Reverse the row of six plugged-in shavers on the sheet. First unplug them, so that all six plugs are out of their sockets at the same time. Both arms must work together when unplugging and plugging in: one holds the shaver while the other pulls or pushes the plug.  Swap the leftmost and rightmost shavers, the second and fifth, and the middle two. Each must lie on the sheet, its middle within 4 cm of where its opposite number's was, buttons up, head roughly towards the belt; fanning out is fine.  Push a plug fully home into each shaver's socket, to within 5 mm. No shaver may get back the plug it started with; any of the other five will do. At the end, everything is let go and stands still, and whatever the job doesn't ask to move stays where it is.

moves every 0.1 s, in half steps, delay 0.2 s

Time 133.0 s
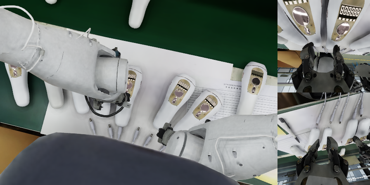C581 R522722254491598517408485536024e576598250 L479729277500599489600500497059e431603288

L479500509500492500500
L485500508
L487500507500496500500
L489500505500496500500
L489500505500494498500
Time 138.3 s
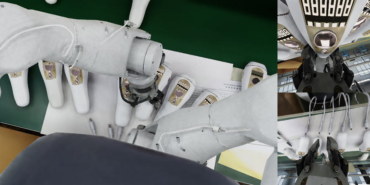C581 R502730252501599512406497533024e555610259 L507731276513594468593477470054e445614286

R481520498 L504512499
R481520496500498498500 L502510500
R485516497 L502508500
R489512496499498496500e498528500 L502508500
R493514497e506530501 L502504500
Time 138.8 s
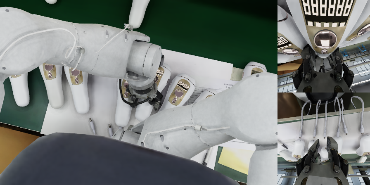C581 R498734252502599512405498532024e551615260 L507734276513594468593477470054e445617286

R491514498
R496514501
R500514500
R500510498
R497504497
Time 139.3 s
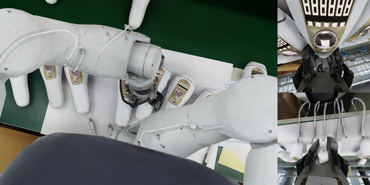C581 R498737252504599512405500532024e551620260 L507735275513594468593477470054e445618286

hold
Re506506499
R495510497498502500500
R494518499
R494522499
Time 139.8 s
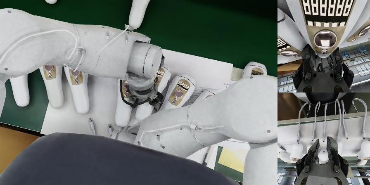C581 R497739252504599511405500533024e550622260 L507735275513594468593477470054e446618286

R495524497500502500500
R497520497
R500516498
R500508498500500500477e508518498
R497504497500498500477e508516498
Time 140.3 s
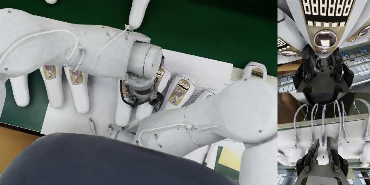C581 R497743252504599511406500534019e550626260 L507735275513594468593477470054e446618286

R498502499500500500487
R498500499500500500492
R500500498500500500492
R500500498500500500492
hold
